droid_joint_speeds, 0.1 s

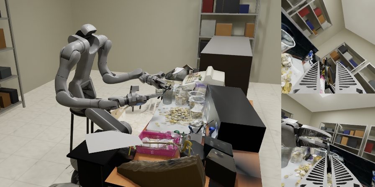R joints -87 -21 -14 -110 1 9 18, 544 8 197, 76 64 4, 61 -74 28, 10. L joints 78 0 -17 -113 -53 53 -28, 585 77 246, 75 -66 7, -43 -40 81, 50. Camera 1020 -1665 840, -33 88 -34, 94 35 0

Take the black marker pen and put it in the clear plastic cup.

[-0.01, 0.00, 0.00, 0.00, 0.00, 0.00, 0.00, 1.00, -0.03, -0.01, 0.01, 0.02, 0.01, 0.00, 0.00, 0.59]
